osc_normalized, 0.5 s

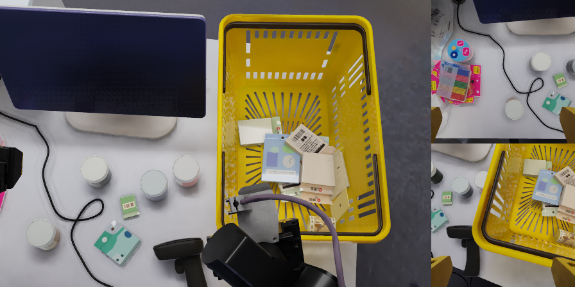R 209 -70 297, 55 20 -81, 33 -94 -2, 74. L 275 350 316, 46 1 -89, 0 -100 -1, 94. Camera 64 -38 1088, 33 4 -94, 12 -99 0

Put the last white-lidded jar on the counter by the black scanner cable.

[0.002, 0.000, 0.002, -0.004, 0.000, 0.001, -0.58, 0.000, 0.000, 0.000, 0.000, 0.000, 0.000, -1.00]
